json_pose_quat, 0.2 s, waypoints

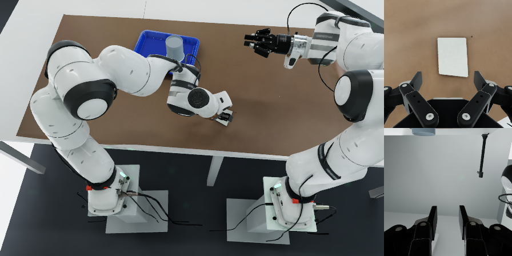R 493 -154 310, 9 100 0, -100 9 -1, 30. L 283 -69 49, 32 -28 -90, -38 -91 15, 87. Camera -293 27 1073, 44 2 -90, 6 -100 1
{"right": {"position": [0.493, -0.154, 0.310], "rotation": [0.523, -0.480, 0.519, 0.476], "gripper": 0.030}, "left": {"position": [0.283, -0.069, 0.049], "rotation": [0.112, 0.960, -0.175, 0.188], "gripper": 0.087}}

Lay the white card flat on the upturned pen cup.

{"right": {"rotation": [0.520, -0.480, 0.519, 0.480]}, "left": {"position": [0.284, -0.074, 0.043], "rotation": [0.114, 0.960, -0.173, 0.187], "gripper": 0.088}}
